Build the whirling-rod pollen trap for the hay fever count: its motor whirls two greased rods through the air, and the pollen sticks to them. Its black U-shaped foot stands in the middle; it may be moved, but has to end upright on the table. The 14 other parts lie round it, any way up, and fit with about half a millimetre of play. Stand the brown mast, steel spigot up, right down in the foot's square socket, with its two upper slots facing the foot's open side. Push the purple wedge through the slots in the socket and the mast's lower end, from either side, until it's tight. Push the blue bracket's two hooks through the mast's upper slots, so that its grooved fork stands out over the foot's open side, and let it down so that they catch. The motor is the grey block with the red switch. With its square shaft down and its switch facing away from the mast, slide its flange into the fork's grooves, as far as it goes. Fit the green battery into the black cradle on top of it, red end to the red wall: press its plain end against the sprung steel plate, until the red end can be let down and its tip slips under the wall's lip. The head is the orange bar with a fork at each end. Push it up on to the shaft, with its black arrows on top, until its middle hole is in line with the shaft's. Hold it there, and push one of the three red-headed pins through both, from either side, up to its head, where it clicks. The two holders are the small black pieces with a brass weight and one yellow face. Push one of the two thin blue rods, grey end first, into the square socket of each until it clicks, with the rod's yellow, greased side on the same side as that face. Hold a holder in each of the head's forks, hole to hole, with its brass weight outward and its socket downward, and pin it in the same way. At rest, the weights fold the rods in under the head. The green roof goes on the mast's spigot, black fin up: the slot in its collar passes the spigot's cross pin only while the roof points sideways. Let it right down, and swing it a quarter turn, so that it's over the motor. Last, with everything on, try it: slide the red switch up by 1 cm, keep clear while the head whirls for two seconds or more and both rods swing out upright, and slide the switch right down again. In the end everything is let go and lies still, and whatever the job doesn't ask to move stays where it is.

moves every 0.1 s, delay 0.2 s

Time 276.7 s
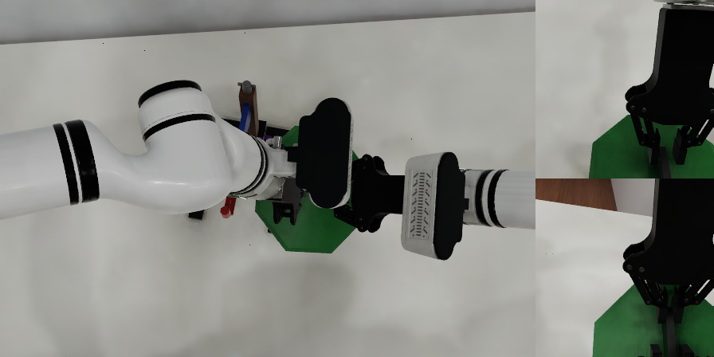C573 R522702304429567521506476597020e622631256 L514700304525595521494524403008e441607274

R494504503
R495503503
R497500502500501501480
R499500502500501501480
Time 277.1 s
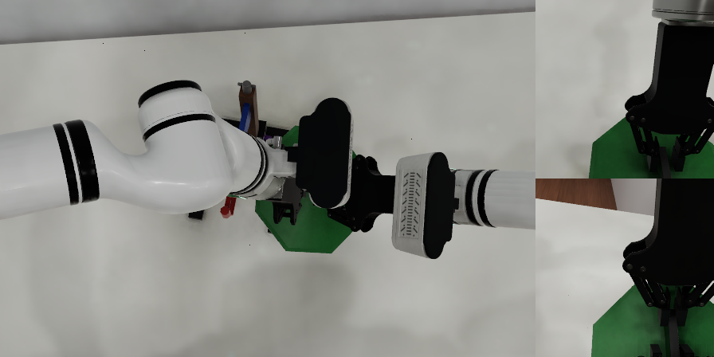C573 R520704304429567521506476597020e621632257 L514700304525595521494524403008e441607274

R499500501500500501491
R499500500500500501493
R500500500500500500493
R500500500500500500493
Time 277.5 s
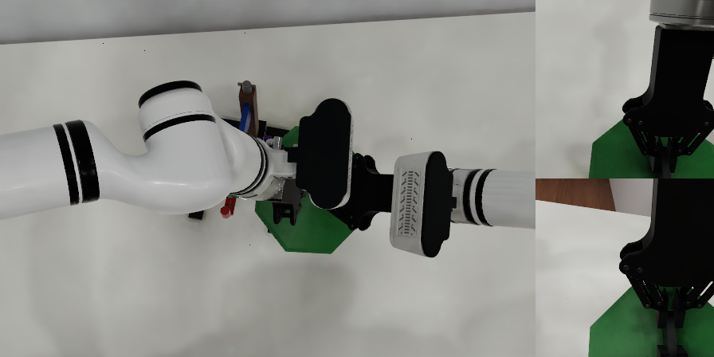C573 R519704305428566522507476597008e621633257 L514700304525595521493524403008e441607274

hold
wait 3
L500500500500500500514
L500500500500500500509
L500500501500500500507
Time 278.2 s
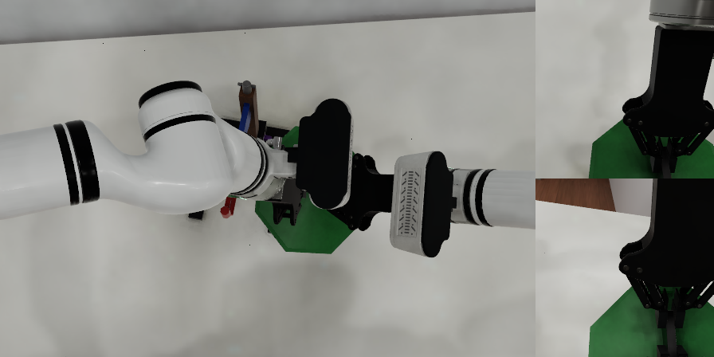C573 R519704305428566521507476597008e621633257 L514700304525595521493524403008e441607274

L500500501
L499500500
hold
L497490497
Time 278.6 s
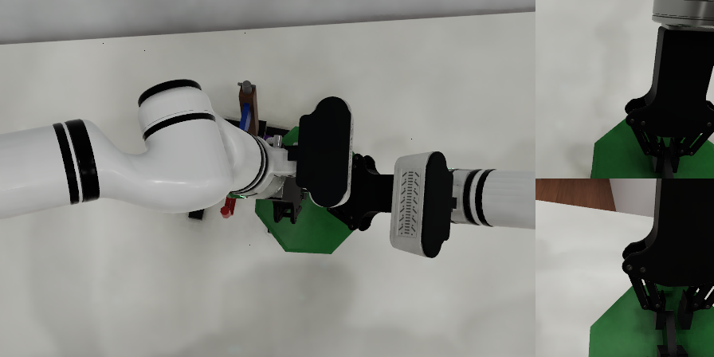C573 R519704305428566521506476597008e621633257 L514700305525594522494524403017e440607274

L495480495
L494475495
L492475495
R501497512496502494493 L482484496
R501494524491504487493 L471492496
